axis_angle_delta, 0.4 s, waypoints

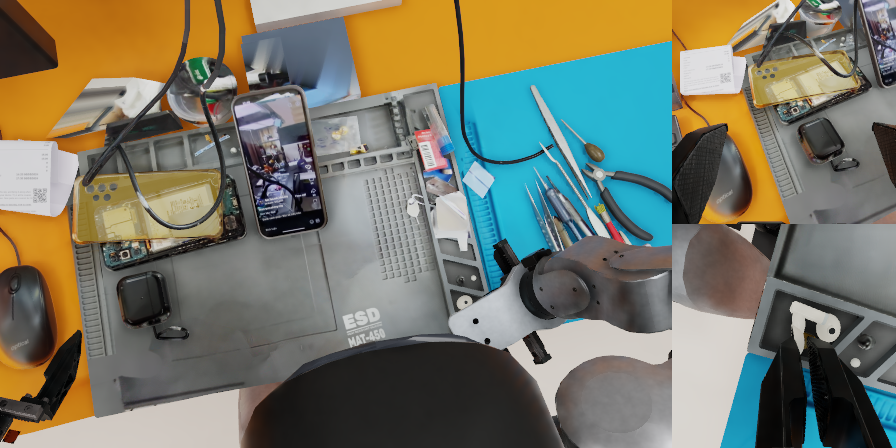R 92 -144 27, -8 31 -95, 95 30 2, 5. L 162 273 173, 74 -33 -59, -38 -92 4, 82. Camera 104 18 698, 17 -4 -98, -21 -98 0

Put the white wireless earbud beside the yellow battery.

right position: -0.5 -0.1 -0.4; rotation: -0.03 0.99 -0.15 1.0; gripper: 0.0
left position: 0.0 0.0 0.0; rotation: 0.98 0.15 0.09 0.1
